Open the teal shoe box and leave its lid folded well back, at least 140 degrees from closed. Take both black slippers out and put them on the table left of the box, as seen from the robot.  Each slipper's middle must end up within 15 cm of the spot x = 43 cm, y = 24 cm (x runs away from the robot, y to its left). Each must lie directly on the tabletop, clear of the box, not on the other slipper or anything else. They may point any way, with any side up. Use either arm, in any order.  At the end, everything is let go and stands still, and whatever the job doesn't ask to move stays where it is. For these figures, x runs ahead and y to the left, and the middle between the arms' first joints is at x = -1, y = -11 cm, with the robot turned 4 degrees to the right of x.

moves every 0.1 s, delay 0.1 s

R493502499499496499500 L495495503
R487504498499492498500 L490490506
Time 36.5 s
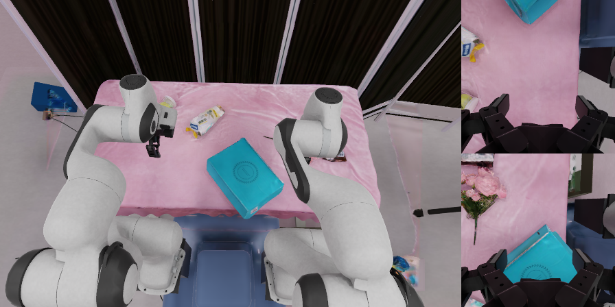C563 R562724363499600497493497400085e557638246 L438723372500600498493498400085e432637255

R473509496497483497490 L480481511
R462513494496476495490 L471474514
R450519491494469493481 L464469516
R443524490492464492490 L460468518497501501500
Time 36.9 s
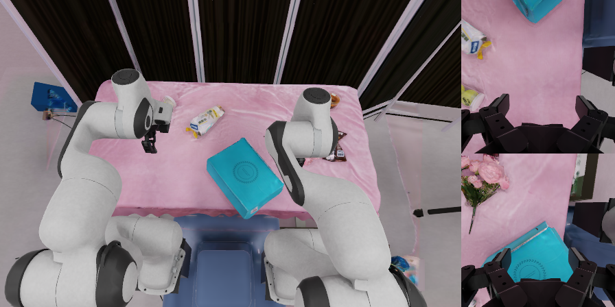C563 R555724363502600497509497400075e558638247 L434718375501600500494500400085e431637256

R440527490491461491481 L462471519497501502500
R439528491491460490490 L465474519496501502500
R440528493491459490482 L473482516496501502500
R441526496491459489490 L479488512496501502500
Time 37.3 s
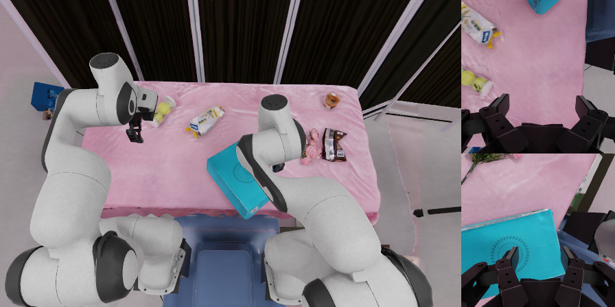C563 R536730358512599493545489411055e561636251 L424708379502600501494502400085e431636258

R440524498491459489482 L486495507496501502500
R439524500491459489490 L490500503496502502500
R438524501491459490481 L492502501496502502500
R437525501491459490490 L492502500496502502500
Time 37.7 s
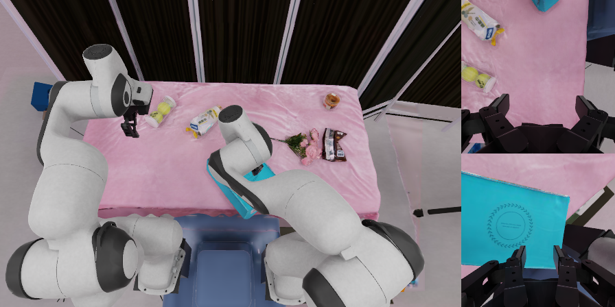C563 R518736355524597495575478437036e559633261 L422705382502600501494501400085e431635262

R436526501491459490481 L492502500497501502500
R435526500491459489490 L492502500497501502500
R434528500491459489481 L494502500497501502500
R433529500491459489491 L496501500
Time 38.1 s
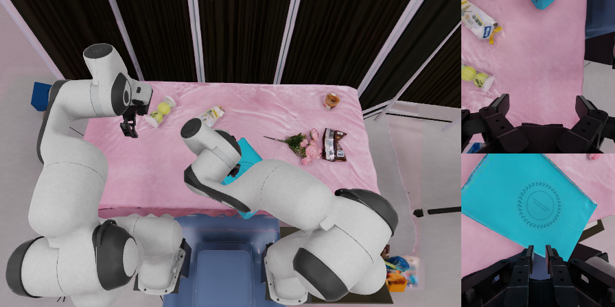C563 R499742353535594501591467474017e553631275 L421706382501600499494499400085e431634263

R438541501491462487484 L498501501
R443552502492465485493
R461567503494476484492
R476577504495486483500
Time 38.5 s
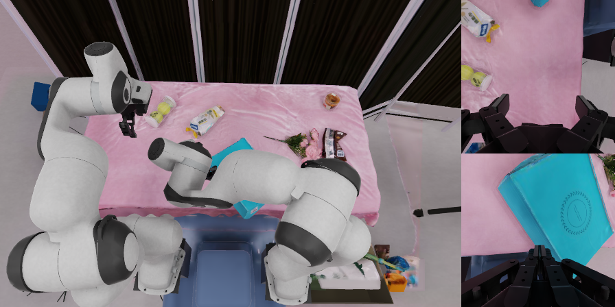C563 R482751352543589512589456511001e543632291 L420706382500600497493497400085e431634265

R490581506498495482500
R497580508501499481500
R499571509503501481499
R499563508504502481499
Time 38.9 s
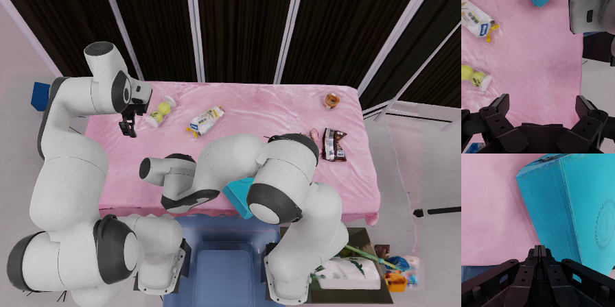C563 R480773352556582514579442520001e529641311 L420706382500600497493497400085e431634265

R497547508504502485499
R496533507504501489499
R496518507503500493499
R498507508503500495499
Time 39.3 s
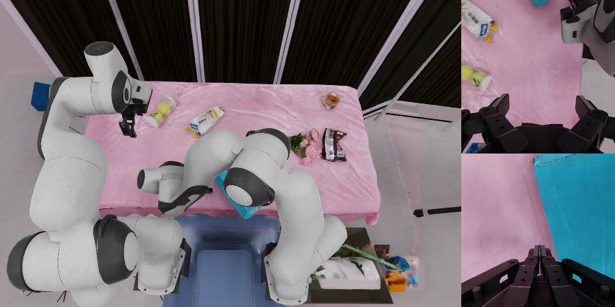C563 R480787352566573514571432519001e518653322 L420706382500600497493497400085e431634265

R499501507503500497499
R500500507504500498499
R501501505503500498499
R502502505503500498499
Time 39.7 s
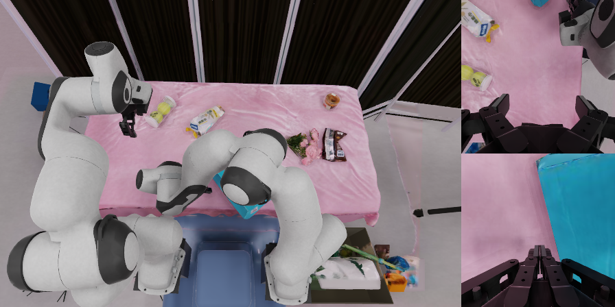C563 R479788353567572514570431518001e517654323 L420706382499600497493497400085e432634265

R501502504502500498499
R500503502
R499503501
R499503500
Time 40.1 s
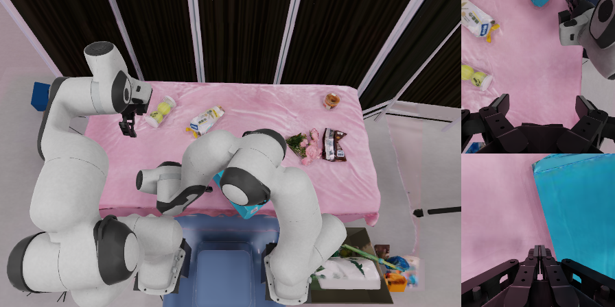C563 R480787354569571516569430517001e516655323 L420706382500600497493497400085e432634264

R499502500
hold
hold
hold
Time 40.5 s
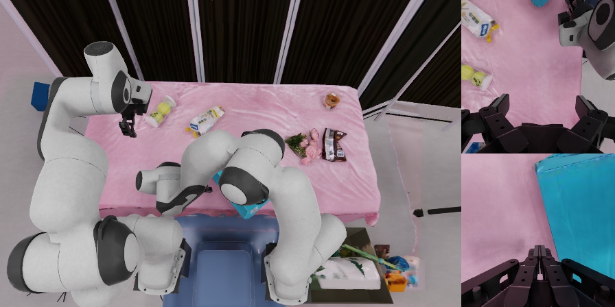C563 R479788354569571516569429517001e515656323 L420706382500600497493497400085e432634264

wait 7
R503501501
R504503503
R505503503
R507505504
R508507504500501500499
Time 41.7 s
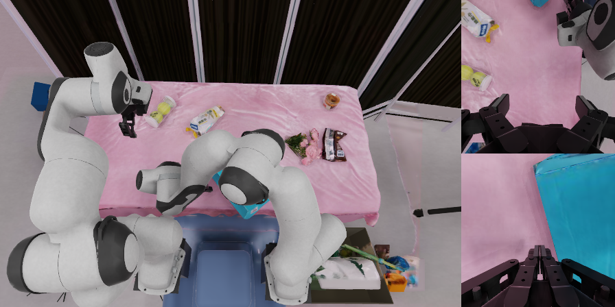C563 R480788355569571516569429516001e515656323 L420706382500600497493497400085e432634264

R507507504
R508509503
R508510503
R506510503
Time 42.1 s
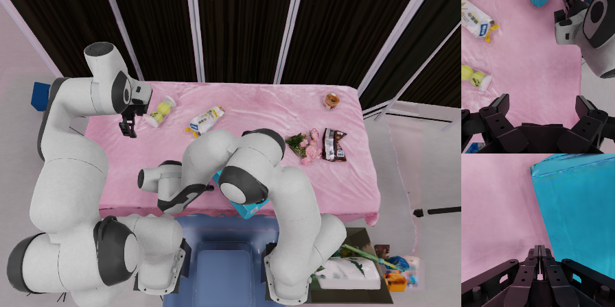C563 R481789356570570516568428515001e515656324 L420706382500600497493497400085e432634264

R506512502
R505513502
R504513501
R503514500
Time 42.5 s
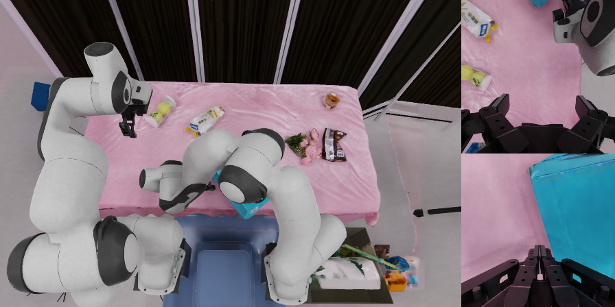C563 R483790357570569516567428515001e515657325 L420706382500600497493497400085e432634264

R502515500
R502514499
R501515500
R501515500
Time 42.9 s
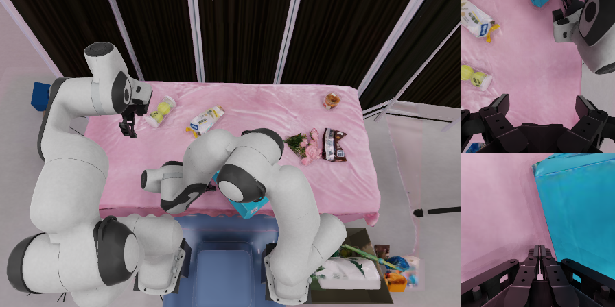C563 R483793357570569516567428516001e515658325 L420706382500600497493497400085e432634264

R500514500
R500514500
R500500500500500500499
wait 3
R500499500
R500498500
R502498501
R503498503
R505499504500501502499
R507499506
R508499506
